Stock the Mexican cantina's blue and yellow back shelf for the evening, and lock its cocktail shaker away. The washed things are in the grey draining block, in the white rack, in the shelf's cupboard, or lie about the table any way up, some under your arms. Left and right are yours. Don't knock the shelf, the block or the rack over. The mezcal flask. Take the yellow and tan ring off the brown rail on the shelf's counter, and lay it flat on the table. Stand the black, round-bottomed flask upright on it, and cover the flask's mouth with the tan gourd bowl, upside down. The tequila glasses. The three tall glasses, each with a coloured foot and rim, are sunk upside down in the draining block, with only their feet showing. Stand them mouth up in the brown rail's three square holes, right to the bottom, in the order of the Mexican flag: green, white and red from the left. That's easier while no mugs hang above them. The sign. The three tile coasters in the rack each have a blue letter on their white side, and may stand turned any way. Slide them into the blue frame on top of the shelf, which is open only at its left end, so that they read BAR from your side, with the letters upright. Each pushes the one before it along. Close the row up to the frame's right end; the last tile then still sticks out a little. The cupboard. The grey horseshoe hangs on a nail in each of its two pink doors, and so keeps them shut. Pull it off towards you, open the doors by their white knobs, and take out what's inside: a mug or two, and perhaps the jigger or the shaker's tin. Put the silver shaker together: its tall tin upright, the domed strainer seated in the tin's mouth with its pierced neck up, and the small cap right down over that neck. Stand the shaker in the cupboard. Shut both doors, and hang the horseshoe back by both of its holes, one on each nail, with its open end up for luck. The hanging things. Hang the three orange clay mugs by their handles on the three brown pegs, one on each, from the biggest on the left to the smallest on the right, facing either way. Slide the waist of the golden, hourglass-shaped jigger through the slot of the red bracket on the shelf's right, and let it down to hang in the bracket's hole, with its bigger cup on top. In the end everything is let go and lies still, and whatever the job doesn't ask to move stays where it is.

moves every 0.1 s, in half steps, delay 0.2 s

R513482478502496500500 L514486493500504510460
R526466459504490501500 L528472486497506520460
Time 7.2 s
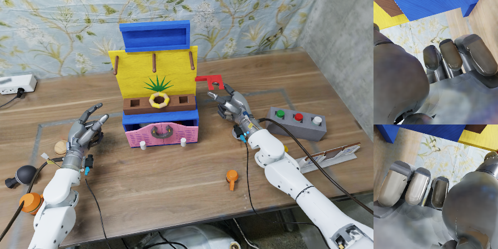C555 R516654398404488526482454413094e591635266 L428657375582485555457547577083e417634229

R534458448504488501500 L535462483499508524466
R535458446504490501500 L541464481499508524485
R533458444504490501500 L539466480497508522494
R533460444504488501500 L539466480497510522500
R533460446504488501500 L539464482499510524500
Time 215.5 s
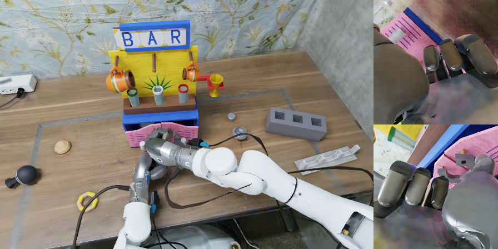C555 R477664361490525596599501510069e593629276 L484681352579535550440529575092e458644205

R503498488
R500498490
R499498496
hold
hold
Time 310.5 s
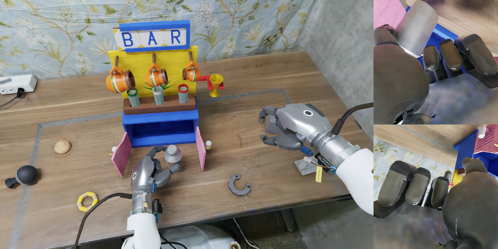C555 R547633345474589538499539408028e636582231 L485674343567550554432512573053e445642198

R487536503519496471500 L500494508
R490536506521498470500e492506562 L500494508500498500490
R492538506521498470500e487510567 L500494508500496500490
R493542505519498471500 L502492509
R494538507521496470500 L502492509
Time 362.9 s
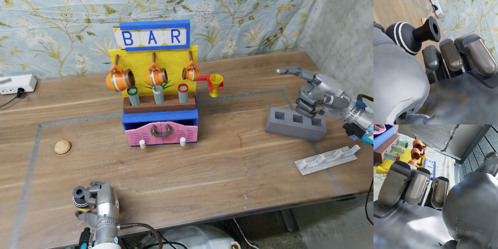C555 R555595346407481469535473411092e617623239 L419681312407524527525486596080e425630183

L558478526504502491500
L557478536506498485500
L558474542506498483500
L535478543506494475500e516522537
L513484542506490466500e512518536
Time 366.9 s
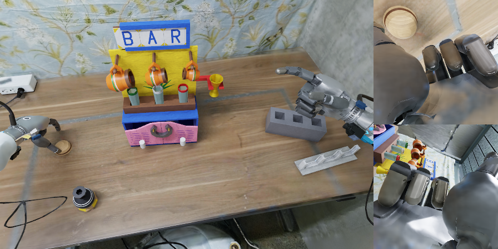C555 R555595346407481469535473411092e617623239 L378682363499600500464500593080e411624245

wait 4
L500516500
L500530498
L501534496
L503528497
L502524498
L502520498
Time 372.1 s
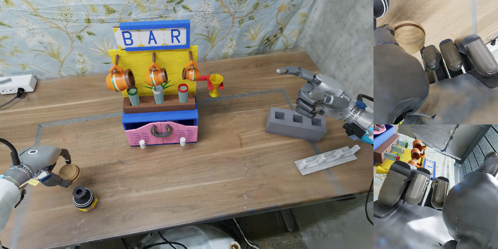C555 R555595346407481469535473411092e617623239 L408664323500600500465500594054e426638203

L532486458
L525488465
L518490473
L512504484
L506514493
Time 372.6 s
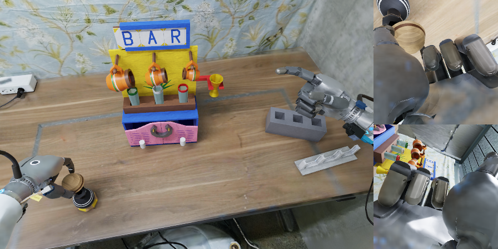C555 R555595346407481469535473411092e617623239 L414661315500600500465500594054e429638195

L503518497
L505518497
L505518495
L505518495
L503518497
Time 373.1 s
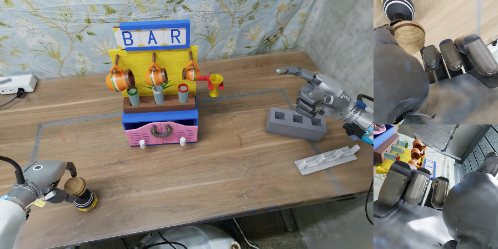C555 R555595346407481469535473411092e617623239 L415664314500600501465499593054e431637192

L502512498
L502506498
hold
hold
hold
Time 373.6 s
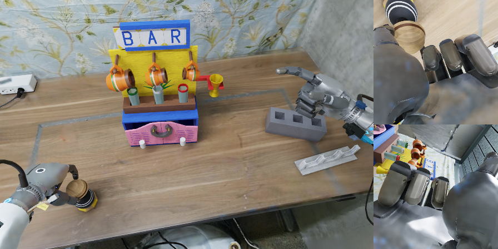C555 R555595346407481469535473411092e617623239 L415666313500600500465500594054e432637191

hold
L500506500498500502490
L500512498
L500514498500500502490
L498514500
L500516498498500502490
L500512498
L500512498
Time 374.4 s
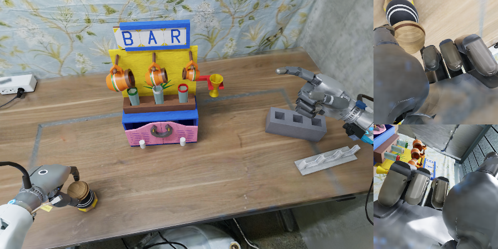C555 R555595346407481469535473411092e617623239 L415669313498600499465500594054e433637191

L498514500
L500518498
L502518498
L500512498
L498506500
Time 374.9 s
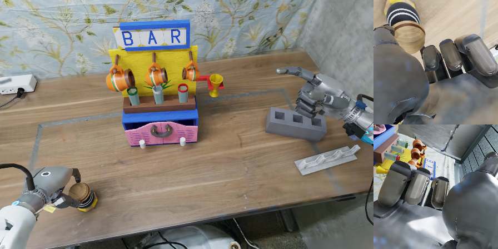C555 R555595346407481469535473411092e617623239 L415672313498600499465500594054e433637190

L500500500
hold
L500498500
hold
hold
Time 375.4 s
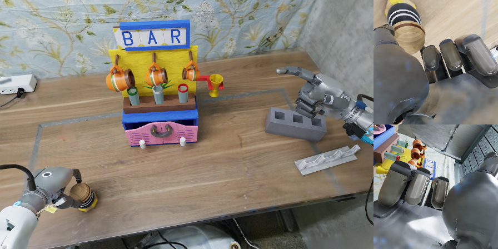C555 R555595346407481469535473411092e617623239 L415672313498600499465500594054e433637190

hold
L498498502
L498498502
L493500503
L491500502
L491500502
L492500500
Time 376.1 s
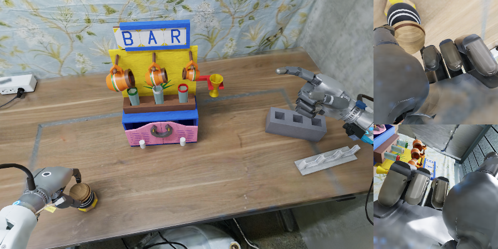C555 R555595346407481469535473411092e617623239 L415672313498600499465500594054e433637191

L494502501
L494502499
L496502499
L496502499
L496502499
L496502499
L496502499
L497502497
L500500500
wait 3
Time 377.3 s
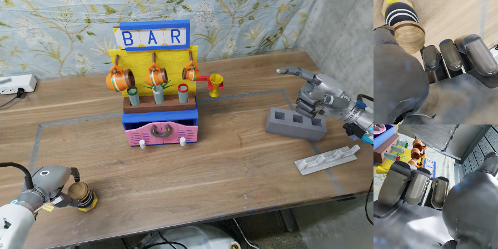C555 R555595346407481469535473411092e617623239 L414672314498600499465500594054e432637191

hold
L500500498
L503502497
L505502495
L508502494
L506502493
L507502495
L505502497
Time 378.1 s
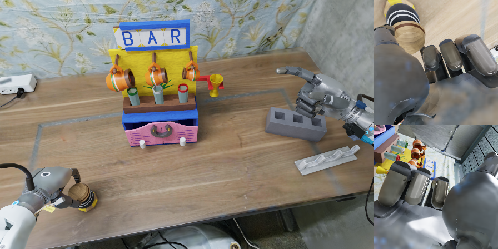C555 R555595346407481469535473411092e617623239 L415672313498600499465500593054e433637190

L505502497
L504502499
L504502499
L504502499
L504502499
L504502499
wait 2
L502500498500500500528
L502500498500500500528
L500494498500500500522
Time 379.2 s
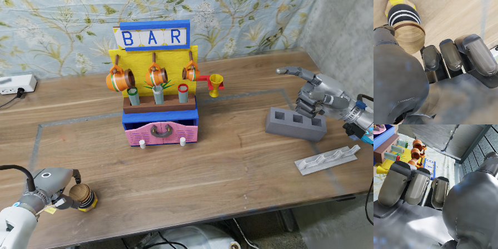C555 R555595346407481469535473411092e617623239 L415672312498600499464500593054e433637190

L498484502
L497456503502500498500
L497432505
L494420509506500485500
L494422509507498471500
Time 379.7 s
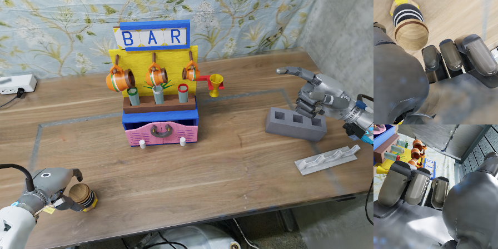C555 R555595346407481469535473411092e617623239 L417665311502600498465502594076e432637191

L482432506506496466500
L483438504506496464500e466490513
L483442504506494464500e464486504
L483446502506494466500
L487448503506496466500
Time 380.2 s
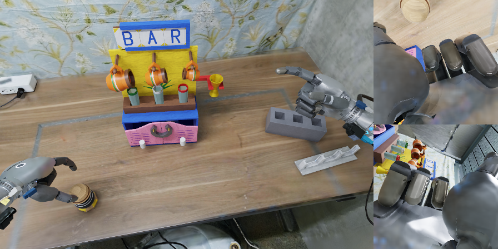C555 R555595346407481469535473411092e617623239 L417651312531595502466509594076e426636195

L489446504506496464500e470486503
L489444504506496464500e466482496
L487450501504496466500
L489450502504496464500
L491446504507496463500e478486499
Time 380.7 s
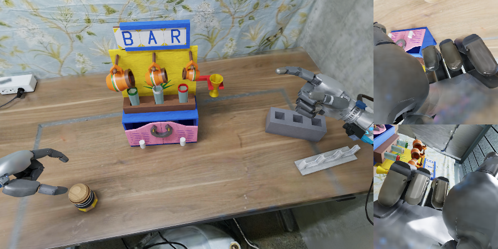C555 R555595346407481469535473411092e617623239 L417638312560580506469516594076e420634196

L491444504507496463500e474482490
L490452500502498466500
L494452501504498464500
L493446503506496464500
L493446503505496462500e491492494
